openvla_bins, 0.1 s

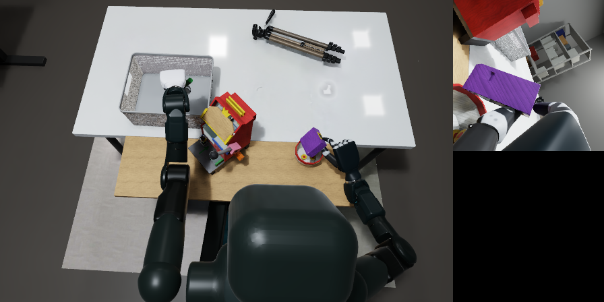R 349 -41 1073, -73 -60 32, 26 -69 -67, 9, tips -32 67 212, -23 95 205, -28 67 143, -46 80 131, -69 90 130. L -147 -249 1075, 21 -15 97, -43 -90 -5, 17, tips 8 75 217, 2 113 213, 16 73 152, 34 84 140, 58 94 142. Camera 1137, -1 -39 -92

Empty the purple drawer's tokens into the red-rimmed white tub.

128 131 131 128 124 128 0 128 128 128 128 128 128 128 128 128 128 128 128 128 128 128 128 128 128 128 128 128 0 128 128 128 128 128 128 128 128 128 128 128 128 128 128 128
